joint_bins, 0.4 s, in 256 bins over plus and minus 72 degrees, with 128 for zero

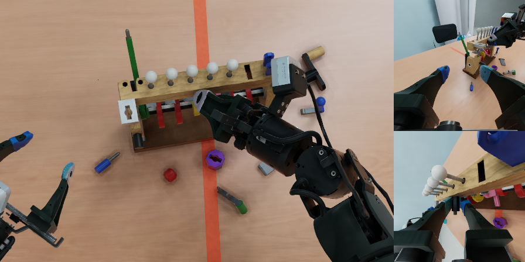R joints 2 10 -19 79 69 8 -29, 322 -3 140, 63 68 -36, 7 -52 -85, 14. L joints 8 -54 39 67 -28 -16 -54, 256 201 151, 78 -61 -10, -62 -78 -7, 59. Camera 40 25 918, 30 -2 -95, -6 -100 0

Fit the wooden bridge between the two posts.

129 126 131 117 139 140 126 0 128 128 128 128 128 128 128 165
